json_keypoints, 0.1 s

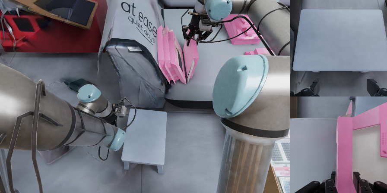R 781 -184 147, -1 6 -100, 0 100 6, 36. L 451 170 -95, -2 -26 -97, -100 9 0, 88. Camera 108 29 758, 52 2 -86, 1 -100 -1
{"right": {"points": [781.9, -190.7, 266.8, 781.2, -212.2, 145.4, 781.3, -156.0, 148.5]}, "left": {"points": [453.4, 201.1, 21.3, 397.0, 175.1, -94.7, 504.1, 165.1, -94.6]}}

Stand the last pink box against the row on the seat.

{"right": {"points": [782.0, -153.8, 276.2, 781.3, -181.4, 156.1, 781.4, -125.4, 156.3]}, "left": {"points": [453.4, 201.1, 21.4, 397.0, 175.1, -94.5, 504.1, 165.2, -94.5]}}
